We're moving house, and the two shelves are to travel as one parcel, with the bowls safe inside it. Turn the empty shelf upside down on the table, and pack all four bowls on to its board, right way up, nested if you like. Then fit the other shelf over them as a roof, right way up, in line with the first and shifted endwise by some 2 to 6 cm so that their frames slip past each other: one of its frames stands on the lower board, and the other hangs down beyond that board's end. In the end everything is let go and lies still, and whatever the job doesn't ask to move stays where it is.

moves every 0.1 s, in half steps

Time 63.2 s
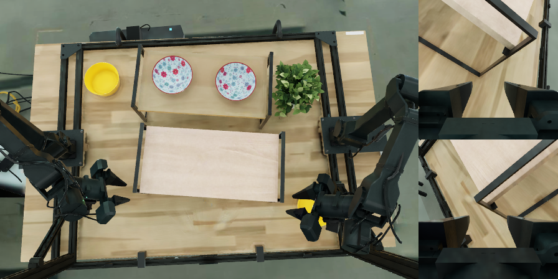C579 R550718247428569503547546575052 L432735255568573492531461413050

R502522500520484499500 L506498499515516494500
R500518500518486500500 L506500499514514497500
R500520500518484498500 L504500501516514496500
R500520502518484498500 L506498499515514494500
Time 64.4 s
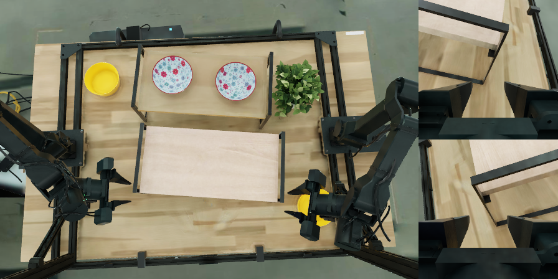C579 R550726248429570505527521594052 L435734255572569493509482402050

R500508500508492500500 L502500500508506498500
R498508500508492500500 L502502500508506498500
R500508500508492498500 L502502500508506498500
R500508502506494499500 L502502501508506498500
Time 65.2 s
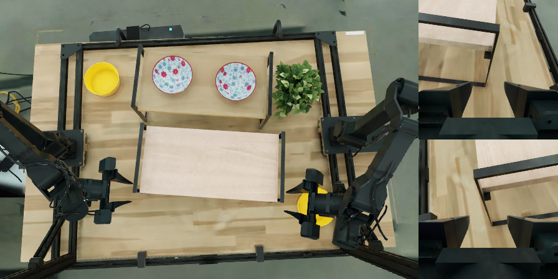C579 R550729248429570505519512597052 L435734255573568494501490400050

R500506500508494500500 L502500500506504499500
R500506500508492500500 L502500501508506498500
R498504500510490500500 L504500499510508498500
R498506500510490498500 L502502500510508498500
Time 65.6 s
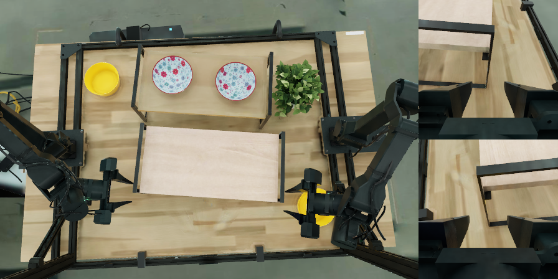C579 R549730249429570506514506599052 L436734255574567494496495400050

R500506500510490498500 L502502500510508498500
R500506500510492498500 L502500500508508498500
R500504500508494498500 L502500500506506501500
hold
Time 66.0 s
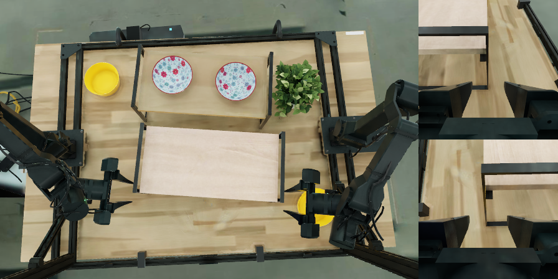C579 R549731249430571506509500600052 L436734255574567494491500400050

hold
hold
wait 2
R492508500498500500493 L510510498500500500494
R484516500498500500493 L518516498500500498494
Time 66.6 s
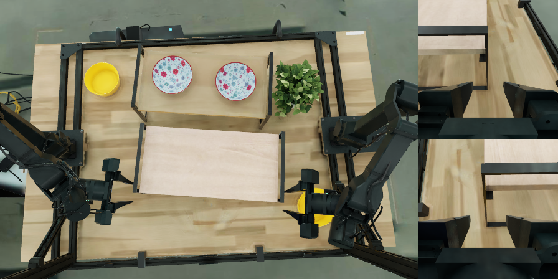C579 R548732249430571506509501600047 L437735255574567494492500400047

R480520501 L522518499
R482520500 L522516499
R484518500 L520516499
R485514499 L516514498
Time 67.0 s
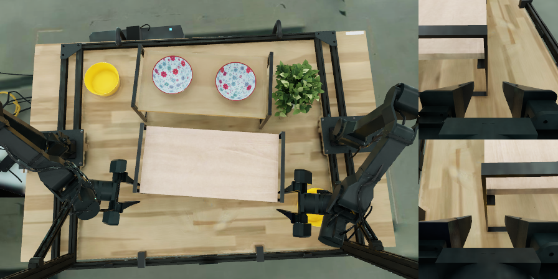C579 R544735249430571506509501600045 L442738255575566494492500400045

R486512501 L512514499
R488514501 L512512499
R490514502 L513512501
R490510500 L512510499
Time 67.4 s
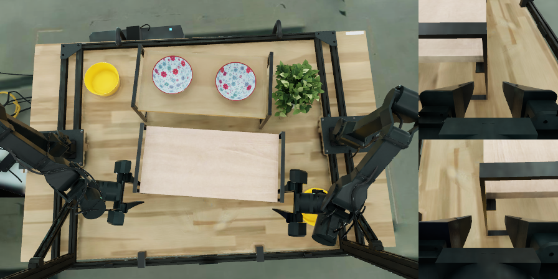C579 R542738249430571506509501600045 L444740254574566494492500400045

R490510500 L510510500
R492510502 L508508500
R496506501 L506506501
R498502500500500502460 L502502501502500500460
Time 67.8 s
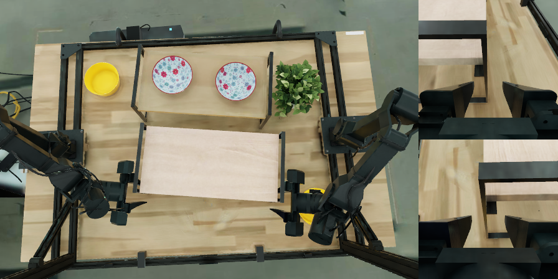C579 R541739249430571506509501600038 L446742254574566494492500400038

R500502500500500502460 L500502500502500500460
R500502500500500500469 L500502500500500500469
R500500500500500500489 L500500502500500500489
hold
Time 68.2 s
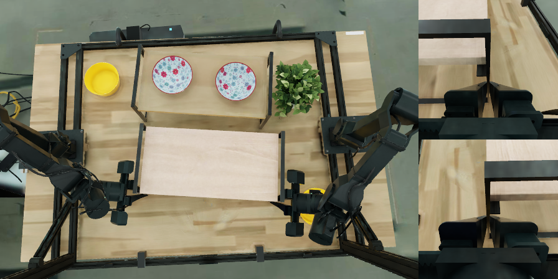C579 R541739249429570505508501600003 L446742255575566494492501400003

hold
hold
R500480502 L500480500
R500460502 L498460500
R500468498 L500466498
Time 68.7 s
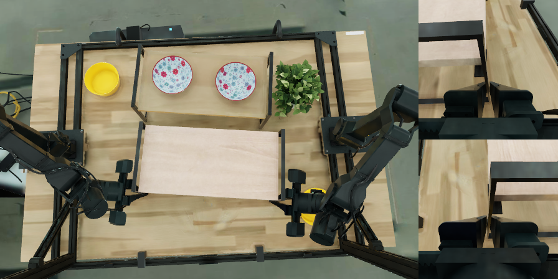C579 R540735249430571506509501600003 L445738255574567494492501400004

R500488498 L500488500
hold
hold
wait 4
R500470498485500508498 L501468498484500494497
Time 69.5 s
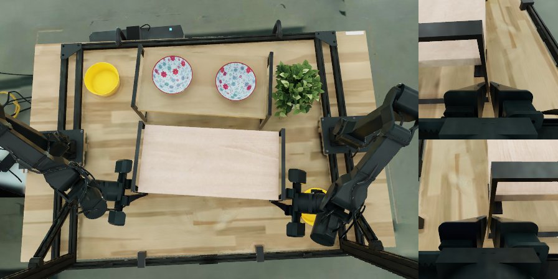C579 R540734249429570505510503599003 L445736255575566493492499400004

R500442498470500513498 L501440494469500489497
R500430498463500517498 L501428496460498487497
R498432500464502519498 L500432498460498487497
R499434502462504520498 L500434498460496487497
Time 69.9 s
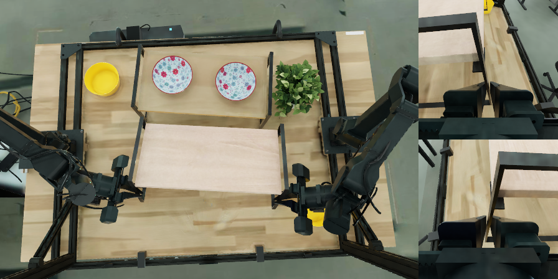C579 R540722249422561490509528596004 L445724253579557478492474404005

R499436502461504518497 L500436500460494487496
R498442507463504517497 L500438502460494487496
R498446509463506517497 L499442502460494489496
R500450510463508517497 L499444504460494489496
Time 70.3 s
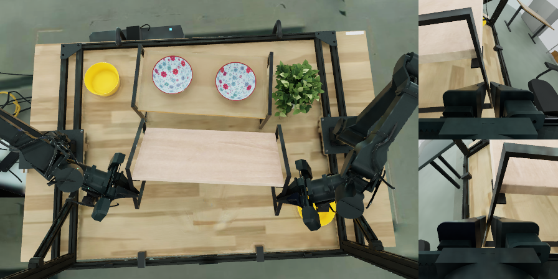C579 R540711250415548479508552585005 L445713253584543468494449414005

R498450511461508518496 L499448506460492489496
R499456513463508515496 L500454508460490489496
R499460515463510515496 L500456508460490489495
R498464517460510514496 L501460512461490491495
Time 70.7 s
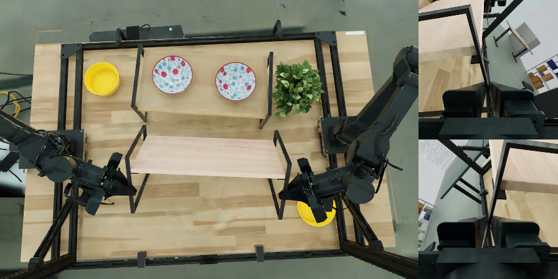C579 R540704252409532474506573568005 L446705255589529464495428431006

R498466517460510514496 L501464512459488492495
R498470519462512511496 L499466515459488492495
R497472521462514511496 L500466516459486492495
R499474523462514511496 L501470520461486493496
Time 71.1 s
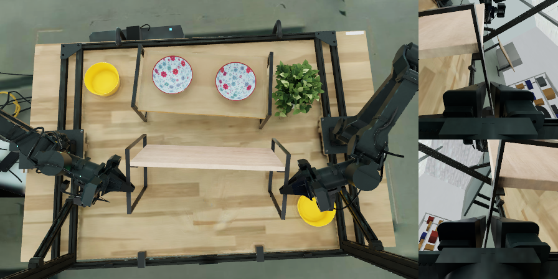C579 R539699256405518474505589546005 L446700257593515466497412453005

R499476523462514511496 L501470520460486495496
R498478525459514510497 L501472522460486495496
R500480525459514508497 L501476520460484495496
R498484525460514506497 L501478522460484497497
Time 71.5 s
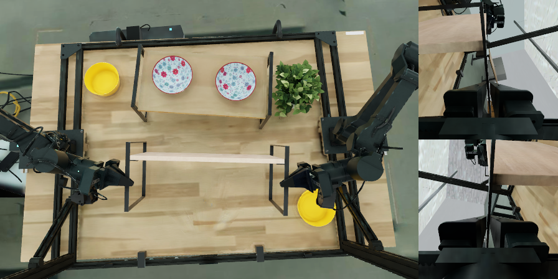C579 R539696260402506480502598520003 L446696260596505473499402478004

R498488527460516506498 L500478525458484498497
R498490527460516506498 L500482527459484500497
R498492527460516504498 L500486527459484502498
R498496527461514501499 L500488525461484501498
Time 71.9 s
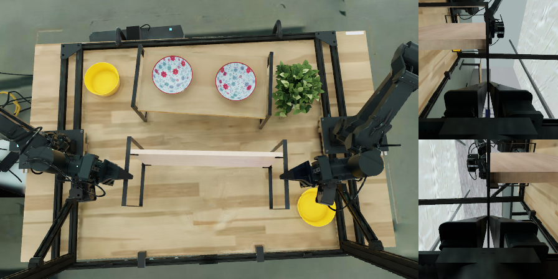C579 R539695265401500489500600493003 L446694265598500482501400505003

R498500527461516499499 L500492527461484501498
R498502527459516500499 L500494527460484504498
R498504527459516500499 L500496527460484504498
R498506525460514497498 L500500525460484506498
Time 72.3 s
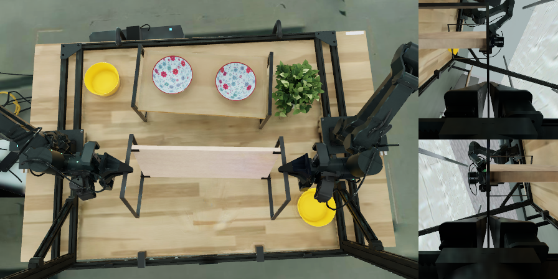C579 R539696270400499500499594467003 L446694269600500493503405532003

R497506523460514497499 L500502527460484506498
R497510523458514498499 L500506525461486508498
R497512523458514496499 L500506525461486508498
R499516521459512493499 L499510523461486509498
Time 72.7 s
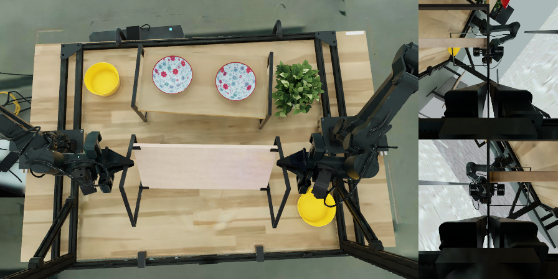C579 R538700274401504509498582443003 L446696274600506502504417556003

R499516521459512493499 L499512523461486509498
R498516517459510493499 L499516521461488509498
R497520515459510493498 L498516519463490509498
R498512511472506496499 L499512513475494506498
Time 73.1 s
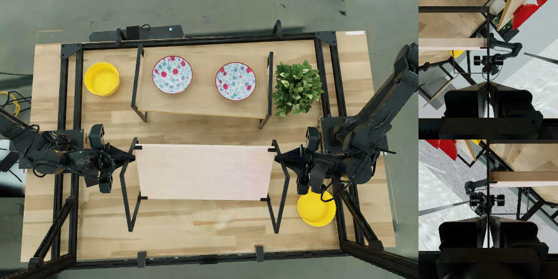C579 R538704278402512514497565424003 L446700278599515508504434575003

R500514508477506497499 L500512510477494506498
R500518508474506496498 L500518510475494508498
R499520506472506495498 L500518510473494509498
R499520506474504494498 L500518508475496506498
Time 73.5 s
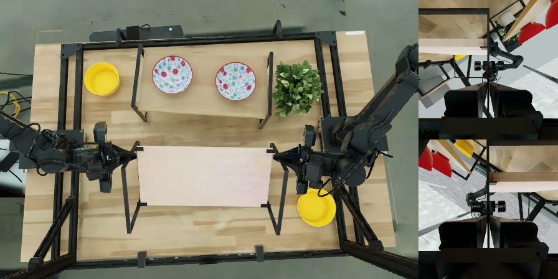C579 R538709279403519516496553415003 L446704280597522508505447585003

R499522506474504494499 L500520510477496506498
R497524505472504495499 L500524508475496508498
R499514502481502496498 L499516506483496506498
R499516502483502496498 L499516504485496506498
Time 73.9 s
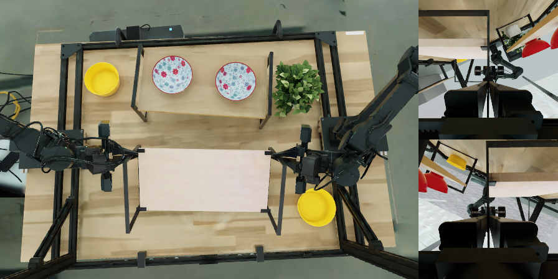C579 R538714280404525515496540408003 L445709281596529508505459591003

R499520502481502496498 L501520506481496505498
R499524502476504496498 L501526506477498508498
R500520502481502496498 L499522506481498507498
R500518500481502496498 L501518504483498504498
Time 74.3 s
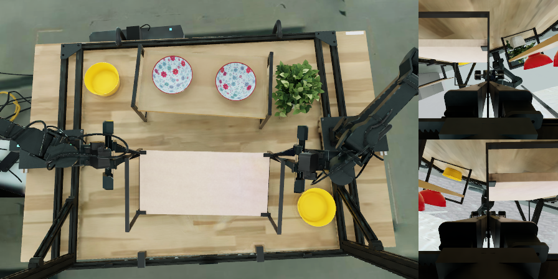C579 R538719281406530513496528404003 L445714282594534505505471596003

R498520500483502496498 L500518502484498504498
R498518500483502496498 L500520502485498506498
R500516500485500497498 L500516502487500505498
R500514498487500497498 L500514502488500503498
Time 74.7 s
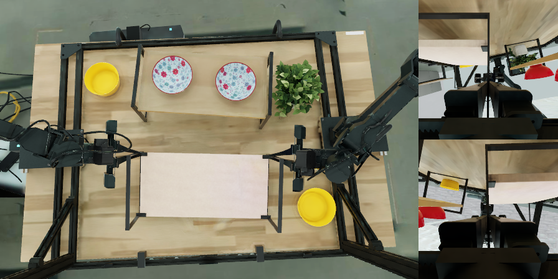C579 R538723281407535510496518402003 L445718283592539503505480598003

R498512499487502499498 L500512502488498503498
R498506500492502500498 L500508502492498502498
R500504500492500500498 L502506501492500502498
R500506498491500498498 L502508500492500502498
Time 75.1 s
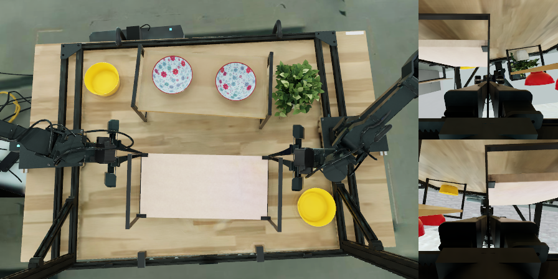C579 R538726281407537509496513401003 L445721283591541501505485599003

R500508498491500498498 L502508500492500500498
R500506498492500500498 L500506500494500499498
R498506500494500499498 L500506500494500501498
R498504499494500499498 L500504500494500501498
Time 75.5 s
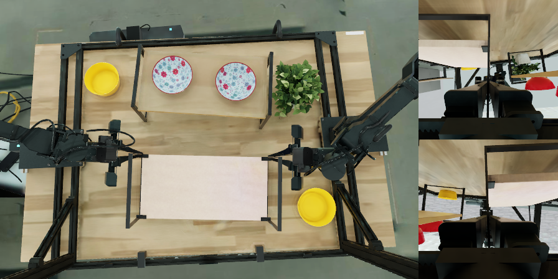C579 R538728281408539507496509400003 L445723283591542500505489599003

R500504498494500499498 L502504501494498501498
R500502498494500501498 L502504500494500501498
R498500499494502501498 L500504500
R498500499 L500500500496500499498
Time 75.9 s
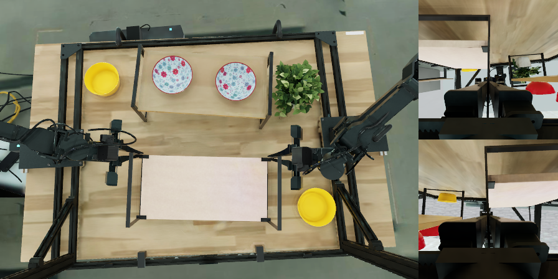C579 R538729281408539507495506400003 L445724283590543499505492600003

R500500498496500499498 L502500500
R500500498 L502500501496498499498
R500500498494500501498 L502500501
R498502500 L500500500494500501498
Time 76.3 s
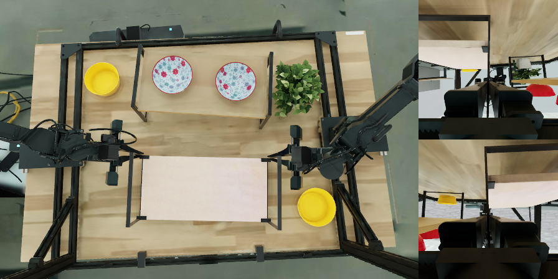C579 R538730281409540506495504400004 L445725283590544498505494600003

R498502500496500499498 L500502500
R498500499 L502500500
R500500498494500501498 L502500500496500499498
R500502498 L502500501
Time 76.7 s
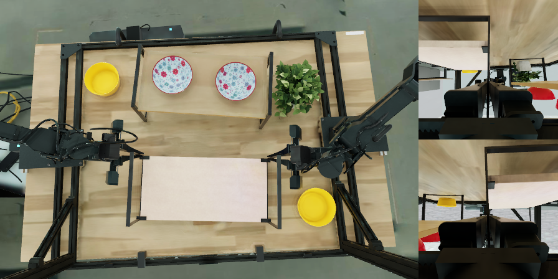C579 R538731281409541505495502400003 L445726283589545497505496600003

R500502498496500499498 L502500500496500499498
hold
R498496499 L502496500
R498494499 L502494500
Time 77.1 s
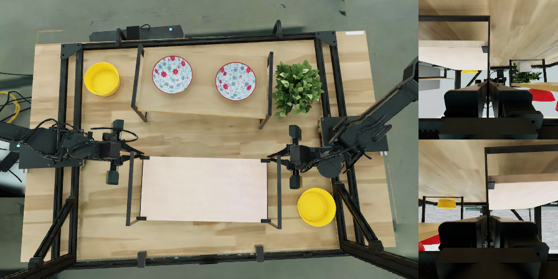C579 R538732281409542504495501400003 L445727283589545497505497600003

R498496499 L502494500
R500496498
hold
R498496499
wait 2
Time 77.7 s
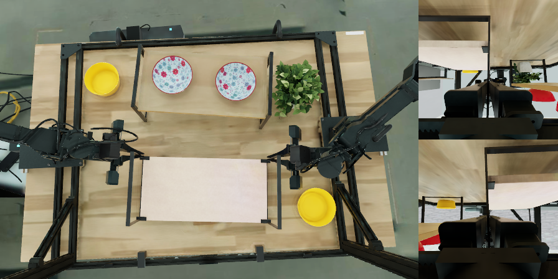C579 R538732281409542504496501400003 L445727283589545496505498600003

hold
R500500500 L500500500
R500502500 L500502500
R500504500 L500504500
R500504500 L502504500
R500506502 L500506502
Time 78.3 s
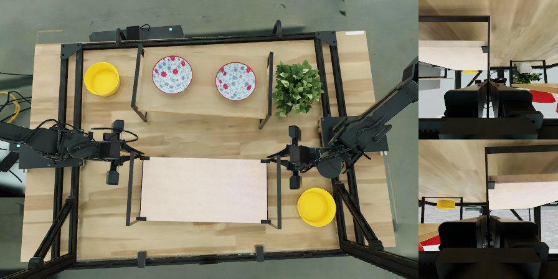C579 R538732281409542504496500400003 L445728283589545496505498600003

R500504502 L500504500
R500504500 L500506500
R500504500 L500504500
R500506500 L500504500
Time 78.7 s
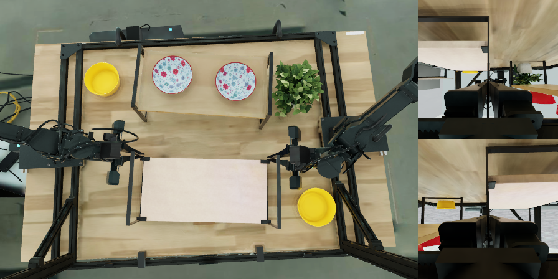C579 R538733281409542504496500400003 L445729283589545496505498600003

R500506500 L500504502
R500506502 L502504501
R500508502 L502504501
R500508502 L500504500
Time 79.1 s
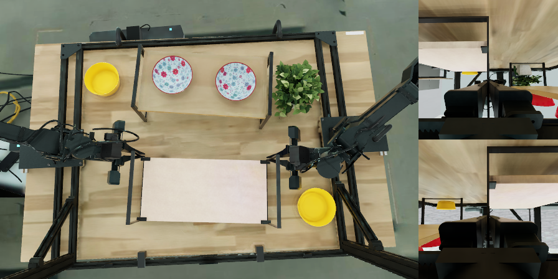C579 R538734281409541504496500400003 L445730283589546496505499600003

R500500500 L500500500
R500500500 L500500500
hold
hold
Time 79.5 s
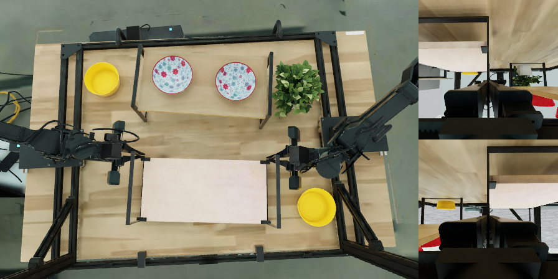C579 R538734281409541504496500400003 L445730283589546496505499600003

hold
hold
L500504500
L502510500
R500502500500500500519 L500508500500500500518
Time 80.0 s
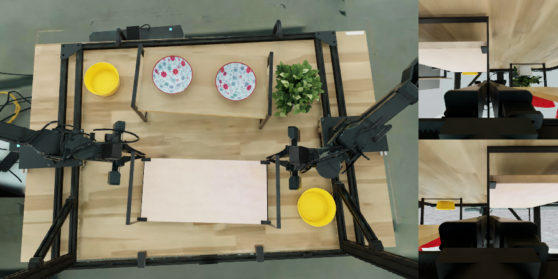C579 R538734280409541504496499400005 L445731283589545496505499600004

R500502502500500500519 L500502500500500500518
R500502502500500500514 L500498500500500500513
R502506501 L498506500
R502506501 L498508500
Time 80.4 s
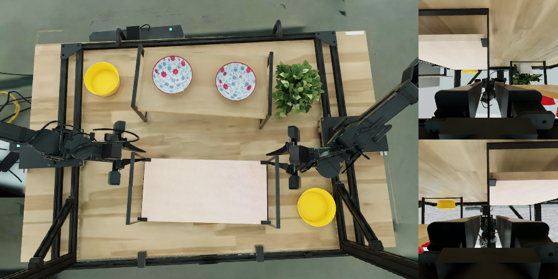C579 R538734281409541504495499400020 L446730283590544496505499600019

L499506502
L497506503
R506498501 L488498501
R513494501 L477492499
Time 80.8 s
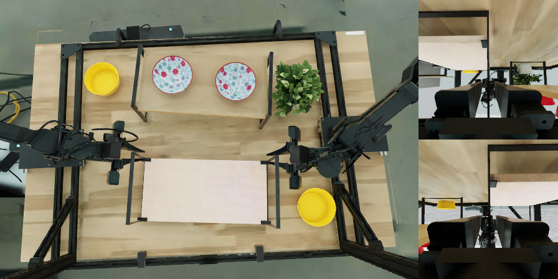C579 R539734281409541504496499400020 L444730283590544496505499600019

R516492498 L473488500
R516492498 L474486502500500502500
R516492500 L474488502
R510494500 L484492502
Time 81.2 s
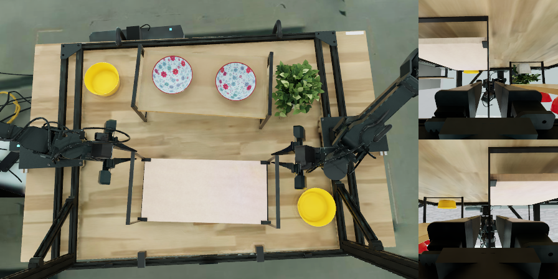C579 R542732281409541504496500400020 L439728283589545496506499600019

R510494498500500498500 L484498510502500508500
R514494499499500494500 L481498517502500516500
R518494498500498492500 L476500518503500520500
R516494498501498494500 L478502518502500518500
